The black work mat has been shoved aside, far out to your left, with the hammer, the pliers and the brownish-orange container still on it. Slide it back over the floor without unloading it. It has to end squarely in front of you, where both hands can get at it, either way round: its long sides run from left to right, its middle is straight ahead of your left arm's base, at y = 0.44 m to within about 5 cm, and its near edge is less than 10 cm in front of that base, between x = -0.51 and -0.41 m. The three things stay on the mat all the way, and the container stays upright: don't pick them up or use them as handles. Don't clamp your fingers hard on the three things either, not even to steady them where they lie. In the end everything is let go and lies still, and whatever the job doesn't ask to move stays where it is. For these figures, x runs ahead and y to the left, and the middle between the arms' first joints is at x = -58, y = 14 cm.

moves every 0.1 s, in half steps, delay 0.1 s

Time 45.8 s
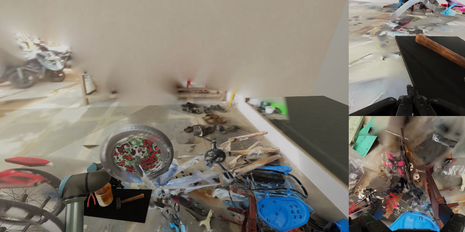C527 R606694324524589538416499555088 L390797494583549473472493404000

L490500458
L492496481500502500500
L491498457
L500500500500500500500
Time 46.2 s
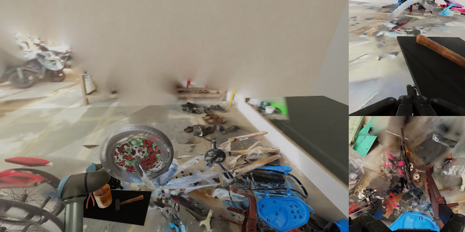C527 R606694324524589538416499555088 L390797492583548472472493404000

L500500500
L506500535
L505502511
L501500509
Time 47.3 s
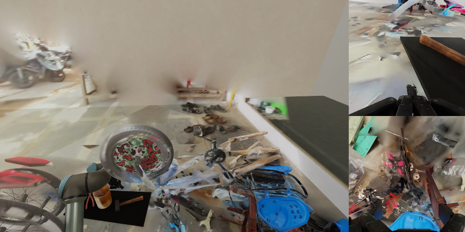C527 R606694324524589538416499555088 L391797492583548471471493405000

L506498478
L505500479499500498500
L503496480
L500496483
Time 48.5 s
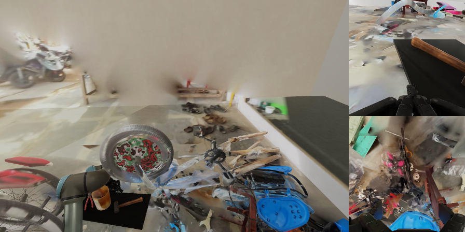C527 R606694324524589538416499555088 L391796484583546469468494406000

L489502461
L487500455
L490502473
L489500454498504501500
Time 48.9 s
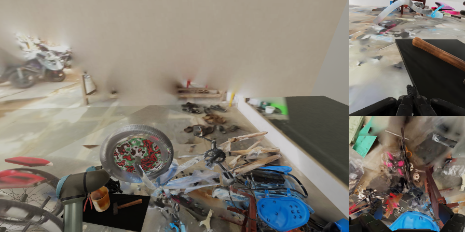C527 R606694324524589538416499555088 L391797480583546467467493406000

L493498473
L493498470
L492500471498504501500
L493500466
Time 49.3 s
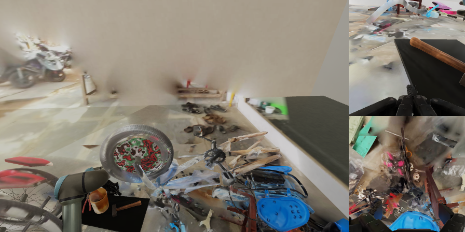C527 R606694324524589538416499555088 L390797476582546466465493406000

L491498457
L493498463500504500500
L491496443500508500500
L494496475
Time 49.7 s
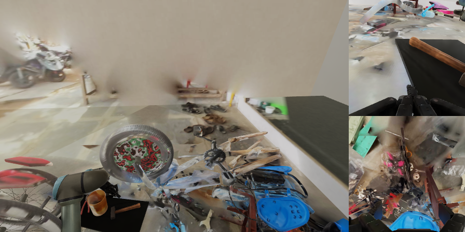C527 R606694324524589538416499555088 L390797472582546465464493407000

L492496444500508500500
L496498474500504503500
L496498471
L497500472
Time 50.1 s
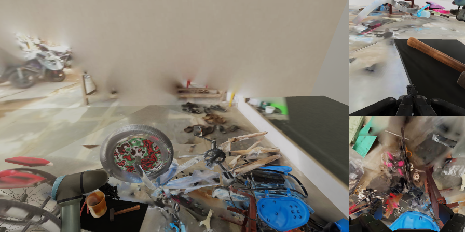C527 R606694324524589538416499555088 L389797467581546463461493408000

L496500471497504500500
L496500471
L498502460500506500500
L498502470
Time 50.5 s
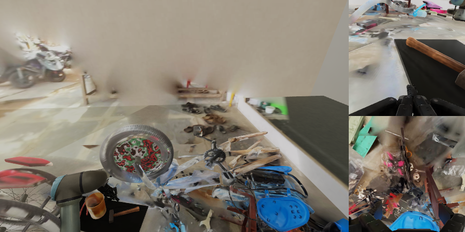C527 R606694324524589538416499555088 L389796463580546461460493409000

L498502470498506501500
L498502470496506501500
L499504457497506500500
L500500500500500500500
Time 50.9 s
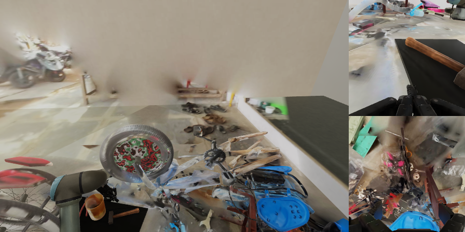C527 R606694324524589538416499555088 L389796461579546461458494409000

L500500500
L502502506
L499498516
L499500508
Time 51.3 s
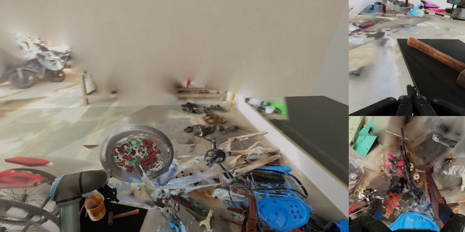C527 R606694324524589538416499555088 L390796461579546460458494409000

hold
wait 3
L499496506512504499500
L497494510520506498500
L492488520536514499500
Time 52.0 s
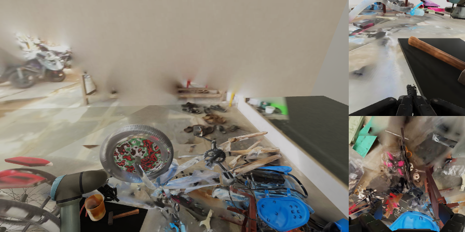C527 R606694324524589538416499555088 L389797463579547461457497410000

L489482525546518499500
L481474531558524502500
L476468532561524503500
L461460531562526507514
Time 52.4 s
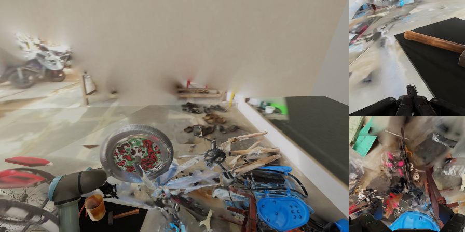C527 R606694324524589538416499555088 L387794467575558468447523418000

L449458529560528508514
L425454519559530514537
L411452512557532518526
L384456497550536525540
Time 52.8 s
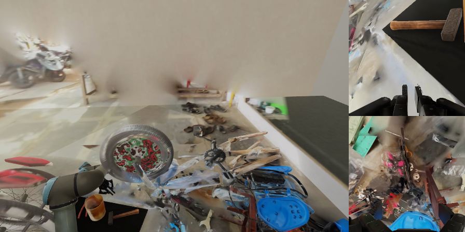C527 R606694324524589538416499555088 L377786472566573480432546443020

L371464489547538531540
L358482481536544533540
L357492479532546534536
L358512484526552533523
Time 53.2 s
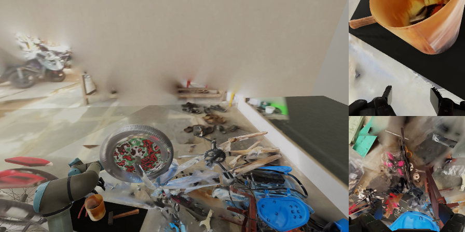C527 R606694324524589538416499555088 L353781470547588488413543476069

L360522490524556530510
L370536497522554521500
L378546499521548512500
L402552497520532500500
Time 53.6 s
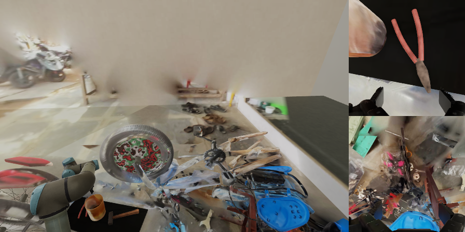C527 R606694324524589538416499555088 L328786468527596489405528513085

L419548497517522493500
L445538492513508488500
L458530493512504489500
L479514495507500493500
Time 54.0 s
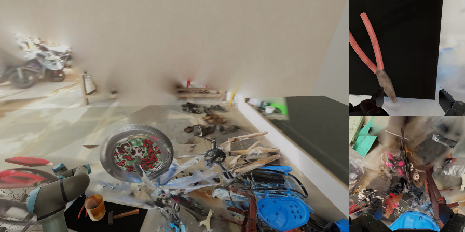C527 R606694324524589538416499555088 L315794467530595496409530528085

L490506500
hold
hold
hold
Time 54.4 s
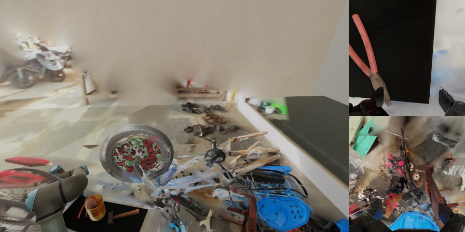C527 R606694324524589538416499555088 L313796467532595498410531529085

hold
L500502500
L502504499
L502506499
L502504499
L503504500
L503504500
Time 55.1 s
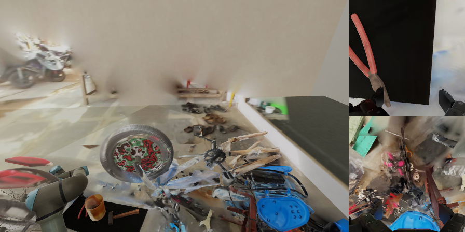C527 R606694324524589538416499555088 L313796467532595498409531529085

L504506499500498500500
L504506499
L504506499
L503502500
L503504500
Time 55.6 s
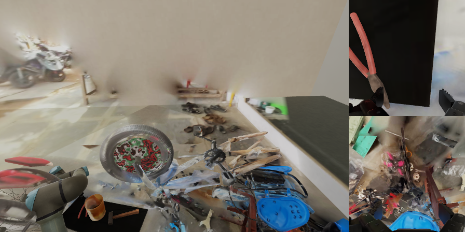C527 R606694324524589538416499555088 L313797467532595498409531528085

L503504500
L503506500
L504506499
L504506499
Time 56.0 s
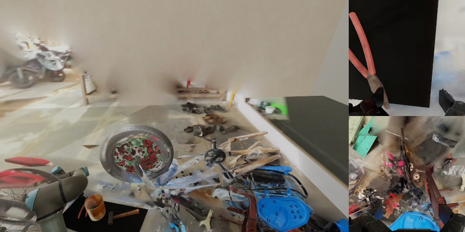C527 R606694324524589538416499555088 L313798467532595498409531528085

L504506502
L503506500
L503508500
L500500500
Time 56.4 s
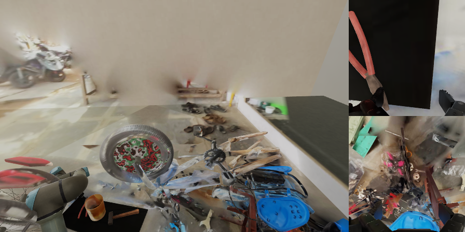C527 R606694324524589538416499555088 L313799467532595498409531528085

hold
L502498499
hold
hold
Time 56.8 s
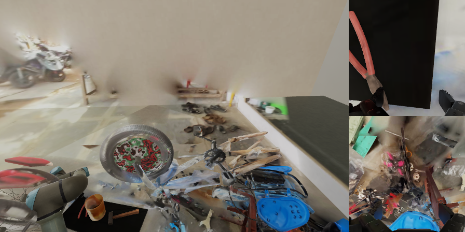C527 R606694324524589538416499555088 L314799467532595498409531528085

L506498498494506502500
L509496496488512504500
L516496496489510505500
L519500496495504503500
L523500498
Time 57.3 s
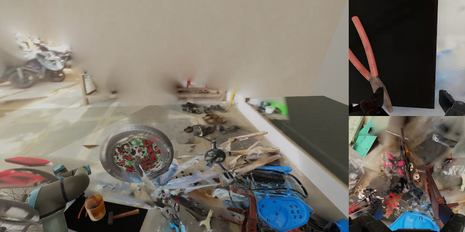C527 R606694324524589538416499555088 L315798466530595491410531531085

L520496503
L528496505502504499500
L535498507
L540498508500506497500
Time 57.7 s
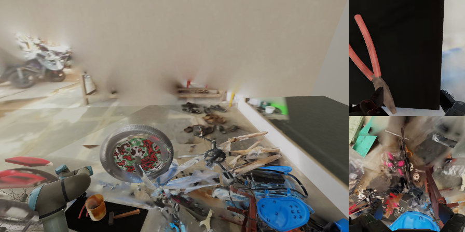C527 R606694324524589538416499555088 L319798466529595492410530531086

L540498508
L542498507499506498500
L553496509499508498500
L536496506
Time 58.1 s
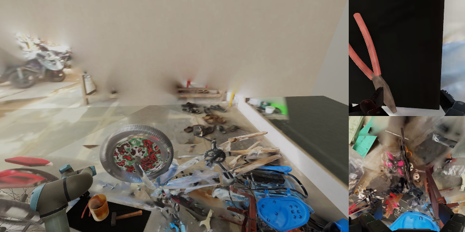C527 R606694324524589538416499555088 L325799467529595491411531534086

L538498505500504500500
L539498506
L536498506500506500500
L536498506
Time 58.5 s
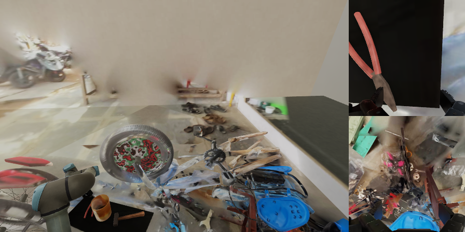C527 R606694324524589538416499555088 L330798468529595490412530536086

L538498505500506497500
L540498504
L537498503502506499500
L538498505
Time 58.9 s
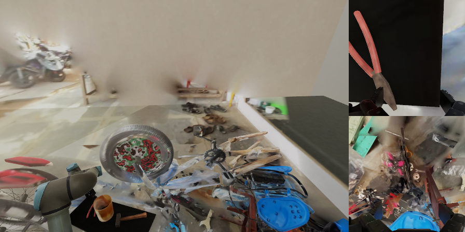C527 R606694324524589538416499555088 L336798469529595489413531539086

L540498504502506499500
L540498504
L538498502500504497500
L537498503500504497500
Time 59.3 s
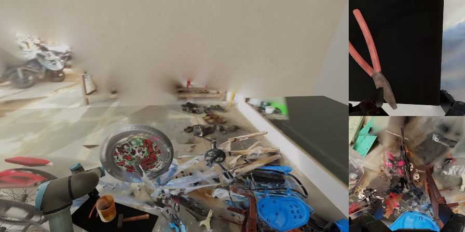C527 R606694324524589538416499555088 L341798470529595489414531541085

L551498503502506499500
L540498504
L538498502500504500500
L537498500500506497500
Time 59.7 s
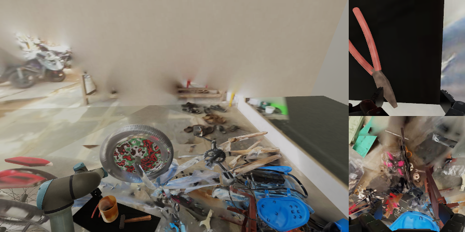C527 R606694324524589538416499555088 L347798470529595489415530543086

L537498500500506497500
L540498501
L537498500502504499500
L542498500
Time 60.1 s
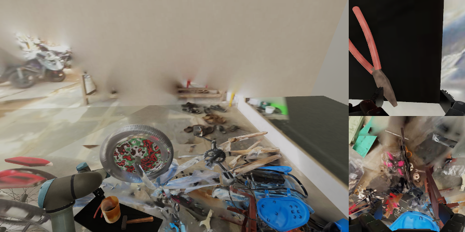C527 R606694324524589538416499555088 L351798470529595489417531546085

L559496500502506499500
L541494502
L568494495500506497500
L540498498
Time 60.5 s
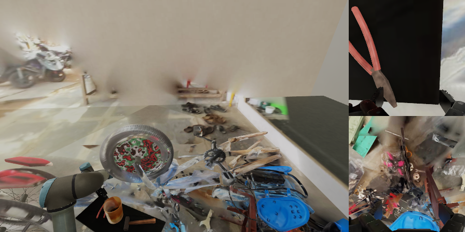C527 R606694324524589538416499555088 L358798470529595489418531548086

L554496496502506499500
L535496497
L554496493
L526498496500502497500
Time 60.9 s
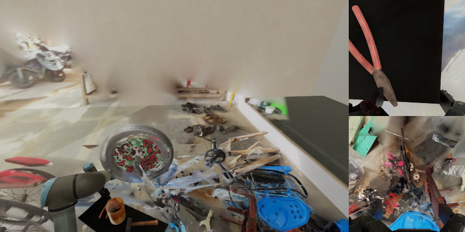C527 R606694324524589538416499555088 L364798470529595489419530550086

L522498496
L521498495
L521498495
L523500494502502499500
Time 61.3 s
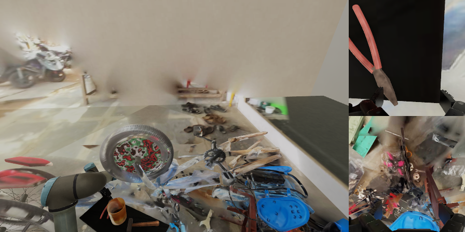C527 R606694324524589538416499555088 L367798469529595489420531551086

L519500496
L519500496
L519498496
L516498496
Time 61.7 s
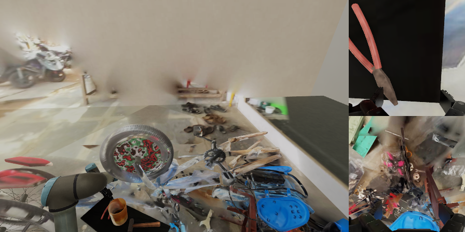C527 R606694324524589538416499555088 L369798469529595490420530552086

L514498495499502498500
L514498495
L515498497
L515500497
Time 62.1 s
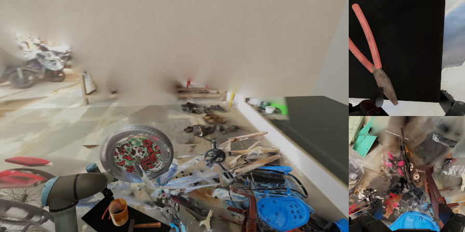C527 R606694324524589538416499555088 L371798468529595489420530552086

L512500496
L512500496
L512498496500502497500
L512498496
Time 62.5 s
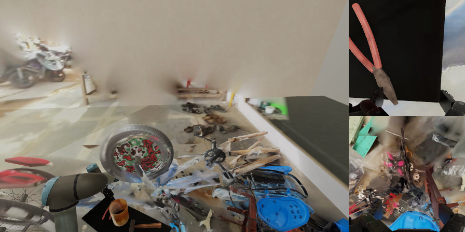C527 R606694324524589538416499555088 L372798468529595490420530552086

L514498495
L512500496
L512500496
L512500496
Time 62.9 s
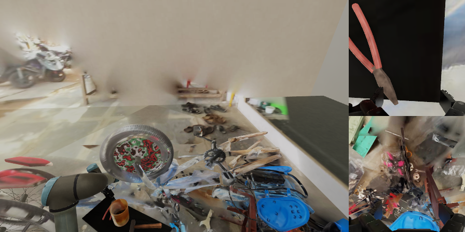C527 R606694324524589538416499555088 L373798468530595490421530553086

L514500495
L512500496
L509500496
L508498497
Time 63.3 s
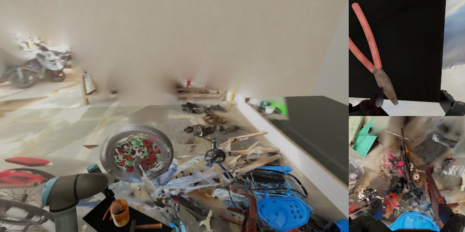C527 R606694324524589538416499555088 L374798468530595490421530553086

L508498497
L508498497
L500500500
hold
L498500501
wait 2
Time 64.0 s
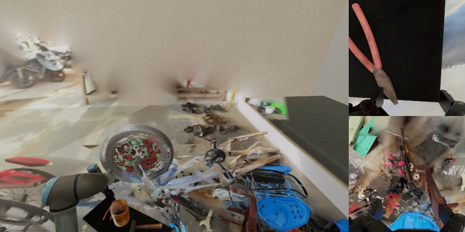C527 R606694324524589538416499555088 L374798468530595489421531553085

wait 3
L503500498501502502500
L508500494
L513500491503502500500
L519498489
L526498484
L530498483
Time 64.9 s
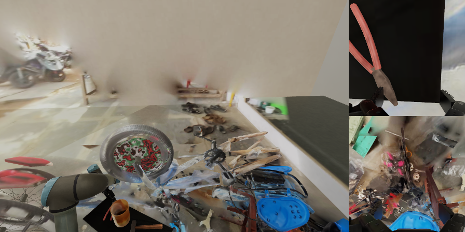C527 R606694324524589538416499555088 L375798467530595491421530554086

L532500482500500497500
L530500483
L546498475
L533498481
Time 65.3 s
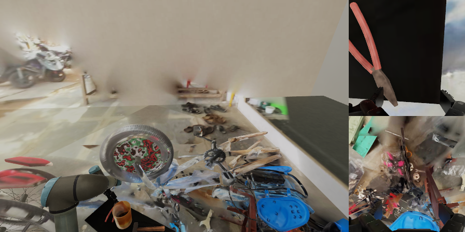C527 R606694324524589538416499555088 L380798464530595491422530554086

L534498478502500499500
L532498479
L532498479
L533500481
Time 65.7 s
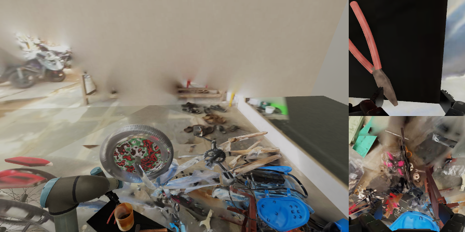C527 R606694324524589538416499555088 L385798461530595492421530554086

L535500480
L532500479
L534498478499502498500
L532498479
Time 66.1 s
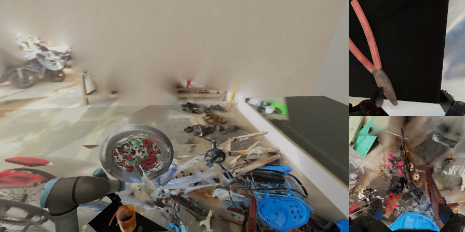C527 R606694324524589538416499555088 L390798458530595492421530554086

L534498478
L530500481499502498500
L540500474
L536498479500504500500
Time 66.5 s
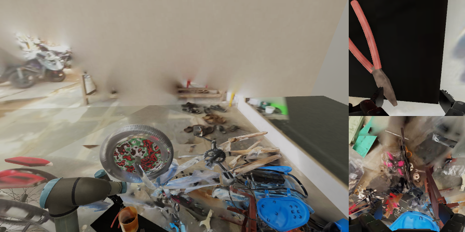C527 R606694324524589538416499555088 L393798455531595492422530555086

L558498461
L532500479
L552500465
L533496484499502498500
